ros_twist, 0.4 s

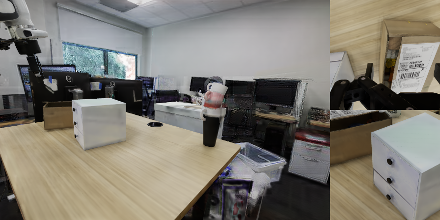R 406 271 229, 22 0 -97, 34 94 8, 88. Camera 145 -593 277, 80 57 -21, 59 -81 5

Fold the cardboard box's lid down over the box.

finished: true
